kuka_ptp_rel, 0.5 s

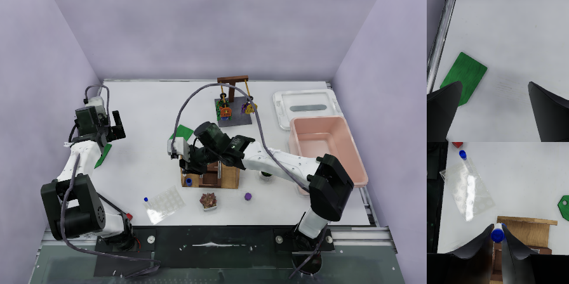R joints 56 96 73 -20 -28 -27, 196 100 160, -2 80 -60, 100 6 5, 11. L joints 14 80 50 -10 0 0, 367 406 123, 74 21 -64, 27 -96 0, 92. Camera -174 6 948, 52 0 -86, 0 -100 0

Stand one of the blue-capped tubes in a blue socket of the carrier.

R: PTP_REL {A1 0.07, A2 4.24, A3 -5.77, A4 7.74, A5 0.33, A6 0.45}
R: GRIP(0.0)
